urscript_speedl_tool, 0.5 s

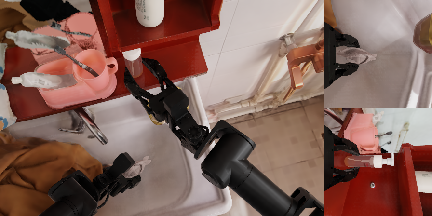R -72 857 401, -58 9 81, 81 0 58, 42. L -103 1286 190, 39 85 37, 69 0 -72, 39. Camera 902, 0 95 31, 100 0 0

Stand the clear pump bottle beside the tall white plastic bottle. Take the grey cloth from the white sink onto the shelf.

speedl(in_tool([0.000, 0.000, 0.000, 0.00, 0.00, 0.00]), a=5) # right
rq_move(178) # right
speedl(in_tool([0.061, 0.009, -0.061, 0.00, -0.02, 0.00]), a=5) # left
rq_move(180) # left
